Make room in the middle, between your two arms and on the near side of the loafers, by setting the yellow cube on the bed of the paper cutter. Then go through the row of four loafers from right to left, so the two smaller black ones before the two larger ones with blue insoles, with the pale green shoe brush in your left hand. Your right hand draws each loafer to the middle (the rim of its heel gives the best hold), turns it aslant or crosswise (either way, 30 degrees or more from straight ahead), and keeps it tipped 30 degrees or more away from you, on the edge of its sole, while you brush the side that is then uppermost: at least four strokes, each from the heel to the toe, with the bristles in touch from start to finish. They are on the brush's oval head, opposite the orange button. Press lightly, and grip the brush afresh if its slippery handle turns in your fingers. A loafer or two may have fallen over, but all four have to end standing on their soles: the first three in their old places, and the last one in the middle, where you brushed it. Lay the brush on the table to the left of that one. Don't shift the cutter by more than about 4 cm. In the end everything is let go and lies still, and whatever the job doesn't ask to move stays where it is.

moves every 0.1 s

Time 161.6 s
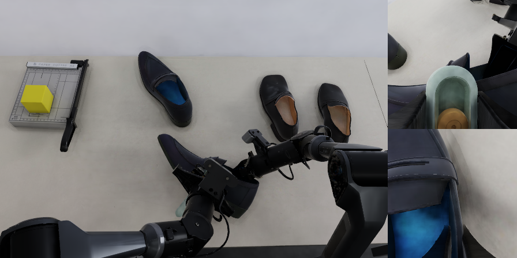C562 R529702322421560486549575544007 L514682316523565573579531447043

L452510521488491501490
L446512525488489503490
L449511526489489502490
L454511525489490501490
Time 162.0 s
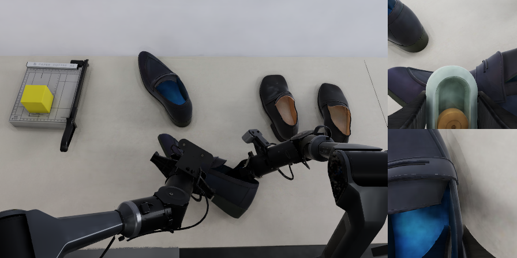C562 R529702322421560486549575544007 L499682325517573566585523453043

L459509528491491499490
L463507530492491498490
L464511532493491498490
L466514531493492499490
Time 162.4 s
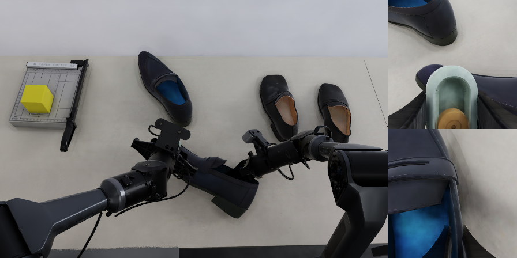C562 R529702322421560486549575544007 L489683334512577563590518460043

L477512522494495499490
L490498508496498499490
L497485497
L510484485501503501490
